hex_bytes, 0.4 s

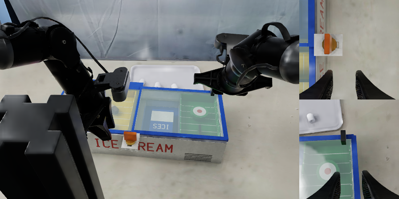R 183 410 500, 6 81 58, 99 0 -11, 25. L -92 434 389, 33 94 -5, -12 -1 -99, 27. Camera 592, 0 66 75, 100 0 0

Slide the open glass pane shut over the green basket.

800800800800800800C3A72A86D79D800800800B72
